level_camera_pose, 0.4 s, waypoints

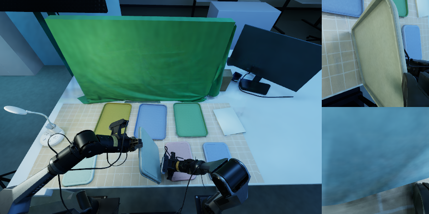R 30 852 244, -61 75 26, 19 -18 96, 0. L -83 552 239, 57 76 31, 81 -58 -8, 12. Camera 870, 2 78 63, 100 -2 0
R508713311439575526519482596000 L479638310557576531581442492012

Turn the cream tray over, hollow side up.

R507712312437573526518481596000 L482641311555577532583444495011
